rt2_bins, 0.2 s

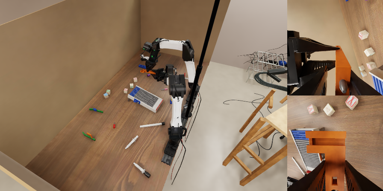R 402 -203 185, 16 32 -93, -8 -94 -34, 32. L 359 -186 190, 94 -28 -20, -10 33 -94, 26. Camera -65 832 1046, 31 -62 -72, -90 -44 0

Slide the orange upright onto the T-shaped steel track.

0 128 128 128 128 127 128 255 128 128 128 128 128 128 185
